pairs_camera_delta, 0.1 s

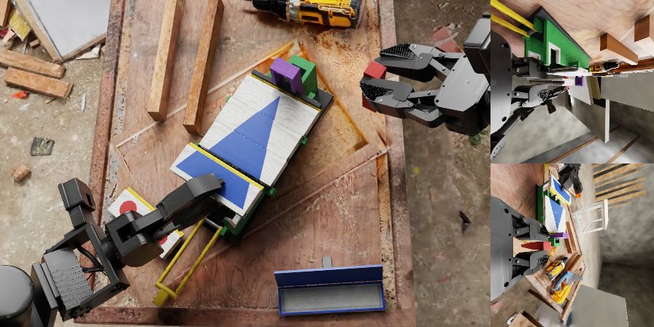R 177 -122 748, -67 -30 68, 55 -82 18, 22. L -40 35 775, 85 -53 4, -17 -33 -93, 15. Camera 849, -17 -33 -93

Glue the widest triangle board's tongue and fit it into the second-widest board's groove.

R: position x=+0 y=+0 z=+0 rotation rx=+0.0 ry=+0.0 rz=+0.0 grip=-16 | L: position x=+2 y=+2 z=+10 rotation rx=+0.1 ry=-0.1 rz=-0.1 grip=-7
